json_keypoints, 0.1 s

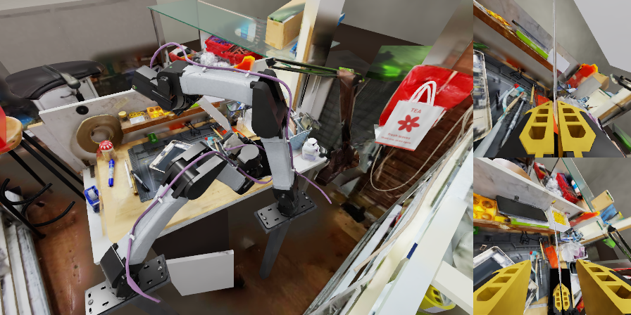R 397 -84 274, 72 -48 -50, -15 -81 57, 59. L 312 -210 120, 100 -3 8, -7 -77 63, 2. Camera -266 75 682, 61 -32 -73, -45 -89 1
{"right": {"points": [311.0, -26.1, 334.1, 403.1, -52.4, 251.7, 391.6, -116.2, 297.2]}, "left": {"points": [192.8, -206.7, 109.9, 311.5, -218.6, 127.1, 313.2, -201.4, 113.1]}}

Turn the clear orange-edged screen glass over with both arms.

{"right": {"points": [308.4, -30.1, 337.3, 395.9, -74.2, 265.8, 393.8, -101.3, 288.6]}, "left": {"points": [192.8, -206.7, 109.9, 311.6, -217.8, 126.4, 313.1, -202.3, 113.8]}}
